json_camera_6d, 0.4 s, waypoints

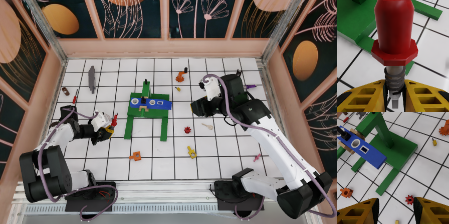R 109 -32 822, -56 -10 82, 78 -38 49, 37. L -251 80 961, 69 1 72, 48 74 -47, 15. Camera 967, 1 -49 -87
{"right": {"position": [0.109, -0.032, 0.822], "rotation": [-0.259, -0.921, -0.290, 0.784, -0.376, 0.494], "gripper": 0.037}, "left": {"position": [-0.251, 0.080, 0.961], "rotation": [0.539, -0.673, -0.507, 0.479, 0.740, -0.473], "gripper": 0.015}}

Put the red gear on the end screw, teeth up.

{"right": {"position": [0.109, -0.032, 0.822], "rotation": [-0.260, -0.921, -0.290, 0.783, -0.377, 0.494], "gripper": 0.038}, "left": {"position": [-0.224, 0.054, 0.973], "rotation": [0.380, -0.637, -0.671, 0.463, 0.759, -0.458], "gripper": 0.000}}
